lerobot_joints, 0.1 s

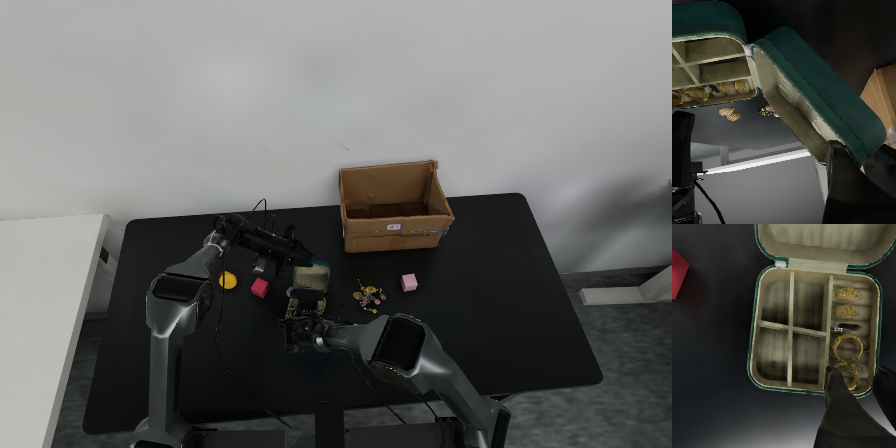R joints 61 128 -78 -39 44 98, 283 28 45, 42 -10 -90, -16 -99 3, 26. L joints -10 137 -97 -60 64 -51, 430 35 110, -6 -78 -62, 96 -21 18, 18. Camera -80 -5 1050, 55 -4 -83, -5 -100 1
{"right_j1.pos": 61.0, "right_j2.pos": 127.7, "right_j3.pos": -77.7, "right_j4.pos": -39.1, "right_j5.pos": 43.6, "right_j6.pos": 98.3, "right_grip.pos": 27, "left_j1.pos": -9.6, "left_j2.pos": 136.9, "left_j3.pos": -97.5, "left_j4.pos": -59.9, "left_j5.pos": 63.8, "left_j6.pos": -51.4, "left_grip.pos": 18}

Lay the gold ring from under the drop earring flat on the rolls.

{"right_j1.pos": 62.1, "right_j2.pos": 123.9, "right_j3.pos": -76.9, "right_j4.pos": -37.2, "right_j5.pos": 45.9, "right_j6.pos": 96.2, "right_grip.pos": 25, "left_j1.pos": -9.6, "left_j2.pos": 136.9, "left_j3.pos": -97.5, "left_j4.pos": -59.9, "left_j5.pos": 63.8, "left_j6.pos": -51.4, "left_grip.pos": 17}
